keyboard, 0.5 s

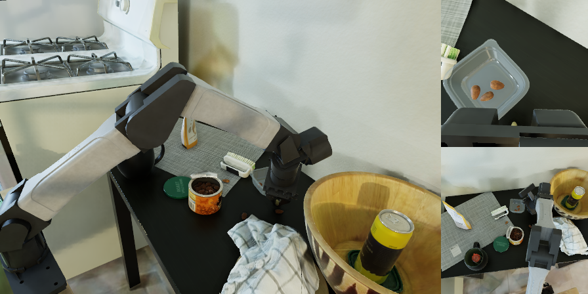R 177 489 539, 19 82 54, 94 0 -34, 8. Camera 503, 3 52 85, 100 -6 0

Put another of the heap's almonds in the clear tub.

> d3 r56 w26 i3 l5 x8
